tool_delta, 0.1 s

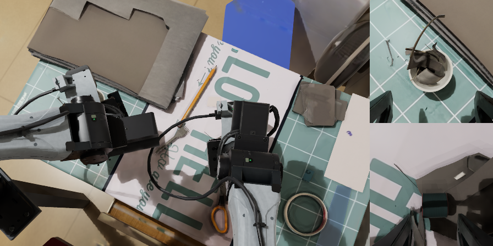R 90 776 126, -3 96 28, 99 0 10, 42. L -179 735 201, -22 81 54, 92 0 38, 74. Camera 826, 0 97 23, 100 0 0

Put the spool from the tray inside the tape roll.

R498501524501498499499 L500500500500500500499
